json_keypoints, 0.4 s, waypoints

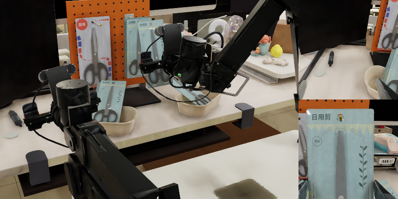R 327 -12 208, 100 -5 5, -5 -100 1, 79. L 246 304 155, 100 -1 -7, 0 -100 9, 89. Camera -582 487 517, 81 -42 -40, -46 -89 0
{"right": {"points": [206.9, -5.5, 202.3, 329.2, 37.8, 207.1, 323.9, -61.4, 208.4]}, "left": {"points": [126.3, 305.1, 163.7, 246.0, 249.8, 159.8, 246.1, 358.7, 150.1]}}

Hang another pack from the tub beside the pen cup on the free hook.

{"right": {"points": [240.6, -5.2, 193.1, 362.5, 33.0, 198.5, 358.1, -55.3, 199.6]}, "left": {"points": [126.3, 305.1, 163.8, 246.0, 249.8, 160.0, 246.1, 358.8, 150.2]}}
